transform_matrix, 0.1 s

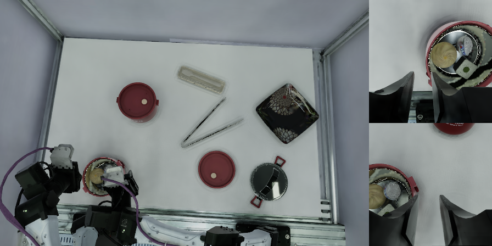R 193 206 130, 85 20 -49, 25 -97 3, 33. L 175 380 120, 49 -2 -87, -1 -100 1, 27. Camera 197 -1 1009, 21 1 -98, 6 -100 0
right matrix: 0.468 0.249 0.848 0.193 0.147 -0.968 0.204 0.206 0.871 0.029 -0.490 0.130; gripper: 0.033
left matrix: 0.874 -0.007 0.486 0.175 0.001 -1.000 -0.016 0.380 0.487 0.015 -0.874 0.120; gripper: 0.027

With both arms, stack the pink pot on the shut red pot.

right matrix: 0.415 0.195 0.889 0.194 0.113 -0.980 0.162 0.225 0.903 0.033 -0.428 0.134; gripper: 0.032
left matrix: 0.869 -0.002 0.495 0.177 0.003 -1.000 -0.011 0.381 0.495 0.011 -0.869 0.124; gripper: 0.028
